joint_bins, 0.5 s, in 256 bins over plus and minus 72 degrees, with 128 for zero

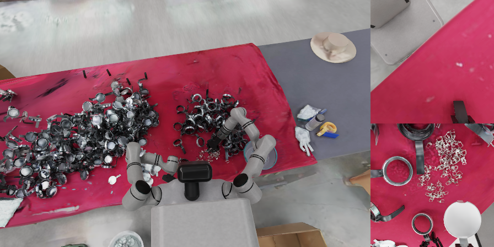R joints 55 78 -113 -61 -74 -100 262, 289 -133 192, -33 47 -82, -82 -58 0, 11. L joints -60 -99 157 108 133 75 -71, 220 57 31, 14 -10 -99, 55 83 -1, 17. Camera -170 31 1421, 47 -2 -88, -6 -100 -1

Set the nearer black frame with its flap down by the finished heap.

131 138 125 129 123 137 134 0 125 144 129 130 116 114 162 0
